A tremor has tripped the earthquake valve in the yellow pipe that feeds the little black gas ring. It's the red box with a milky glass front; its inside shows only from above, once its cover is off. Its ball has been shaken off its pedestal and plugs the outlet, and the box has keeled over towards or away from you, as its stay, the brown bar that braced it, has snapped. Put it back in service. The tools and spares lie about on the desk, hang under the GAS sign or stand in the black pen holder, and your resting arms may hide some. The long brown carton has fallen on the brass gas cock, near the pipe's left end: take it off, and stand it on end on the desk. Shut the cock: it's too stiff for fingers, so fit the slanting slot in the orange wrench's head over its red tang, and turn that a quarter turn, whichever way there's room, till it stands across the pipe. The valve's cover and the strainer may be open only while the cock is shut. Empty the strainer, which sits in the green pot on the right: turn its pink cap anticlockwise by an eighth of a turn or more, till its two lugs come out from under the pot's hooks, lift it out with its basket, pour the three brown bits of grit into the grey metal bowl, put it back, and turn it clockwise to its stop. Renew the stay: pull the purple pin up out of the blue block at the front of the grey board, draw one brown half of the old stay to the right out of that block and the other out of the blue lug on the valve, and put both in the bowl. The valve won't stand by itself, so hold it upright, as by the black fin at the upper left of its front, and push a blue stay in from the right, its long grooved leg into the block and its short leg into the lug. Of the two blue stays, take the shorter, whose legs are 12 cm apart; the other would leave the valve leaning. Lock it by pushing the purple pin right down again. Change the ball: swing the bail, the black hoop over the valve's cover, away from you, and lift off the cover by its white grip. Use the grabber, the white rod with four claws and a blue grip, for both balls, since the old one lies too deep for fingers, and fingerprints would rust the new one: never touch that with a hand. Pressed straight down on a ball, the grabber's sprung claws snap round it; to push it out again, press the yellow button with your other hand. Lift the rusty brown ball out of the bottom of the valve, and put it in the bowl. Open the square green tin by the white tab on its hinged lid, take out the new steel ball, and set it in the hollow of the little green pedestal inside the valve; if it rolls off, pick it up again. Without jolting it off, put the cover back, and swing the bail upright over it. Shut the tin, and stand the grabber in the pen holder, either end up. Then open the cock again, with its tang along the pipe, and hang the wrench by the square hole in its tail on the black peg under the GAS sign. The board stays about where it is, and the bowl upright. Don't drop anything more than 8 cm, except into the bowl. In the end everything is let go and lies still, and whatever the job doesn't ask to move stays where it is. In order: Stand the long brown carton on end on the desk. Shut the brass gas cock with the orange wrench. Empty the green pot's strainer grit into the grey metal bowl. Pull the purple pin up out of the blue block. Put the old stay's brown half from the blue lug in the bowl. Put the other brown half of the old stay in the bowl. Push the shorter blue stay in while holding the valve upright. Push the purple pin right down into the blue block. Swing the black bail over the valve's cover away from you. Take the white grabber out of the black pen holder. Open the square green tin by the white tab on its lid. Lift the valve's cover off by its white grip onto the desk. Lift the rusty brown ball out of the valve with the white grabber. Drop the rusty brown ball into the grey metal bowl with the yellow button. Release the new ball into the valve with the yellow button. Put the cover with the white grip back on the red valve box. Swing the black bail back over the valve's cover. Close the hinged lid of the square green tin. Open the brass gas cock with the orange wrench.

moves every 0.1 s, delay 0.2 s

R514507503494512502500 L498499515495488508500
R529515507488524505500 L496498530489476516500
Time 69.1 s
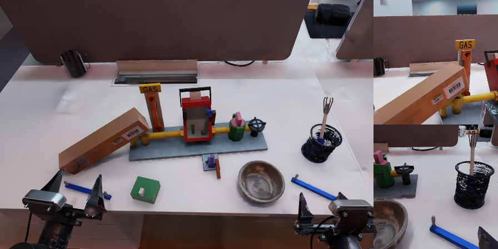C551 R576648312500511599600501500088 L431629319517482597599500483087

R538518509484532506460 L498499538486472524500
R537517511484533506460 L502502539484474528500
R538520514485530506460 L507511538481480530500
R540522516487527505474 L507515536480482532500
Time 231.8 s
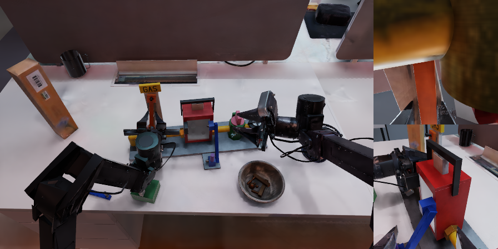C551 R529637363408517534535500594049 L463649386490504599402485490018

hold
hold
hold
hold
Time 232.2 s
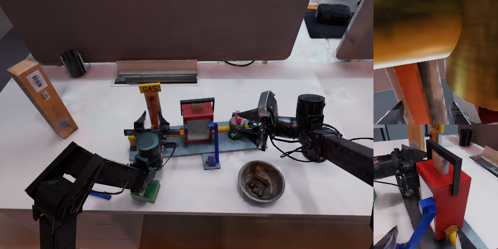C551 R529637363408517534535500594049 L463649386490504599402485491033

L501500489
L502500479
L495489468
L487478462
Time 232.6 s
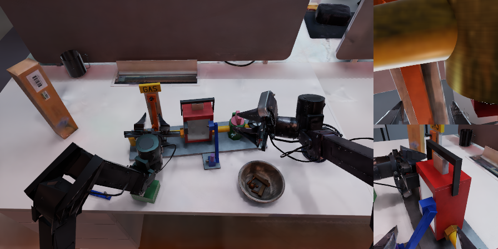C551 R529637363408517534535500594049 L463651382490506599402484491033

L484475468
L485479476
L492490487
L497498496
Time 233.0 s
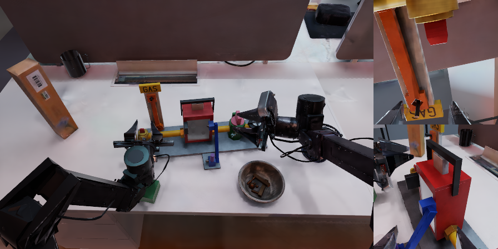C551 R529637363408517534535500594049 L458643370490504599401486490033

L499502500
hold
hold
hold
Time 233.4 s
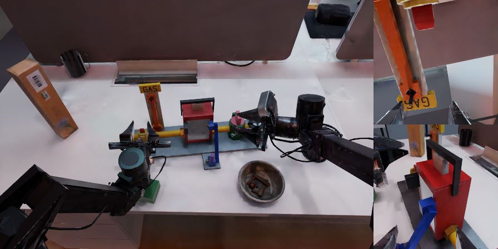C551 R529637363408517534535500594049 L457641368490504599401486490033

hold
hold
hold
hold
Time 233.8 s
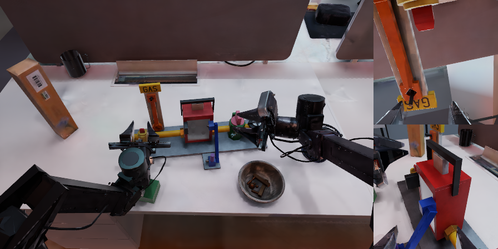C551 R529637363408517534535500594049 L457641368490504599401486491033

hold
hold
hold
hold
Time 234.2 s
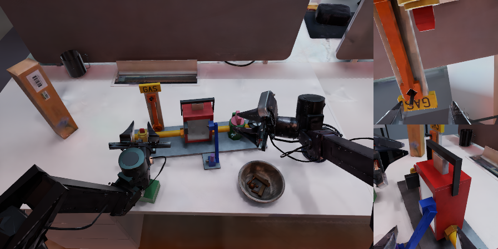C551 R529637363408517534535500594049 L457641368490504599401486491033

hold
hold
hold
hold
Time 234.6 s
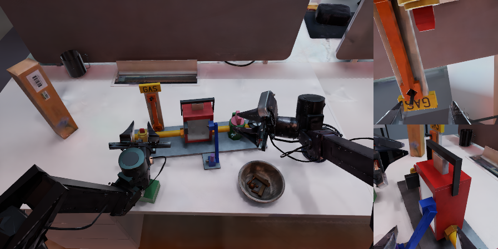C551 R529637363408517534535500594049 L457641368490504599401486491033

done
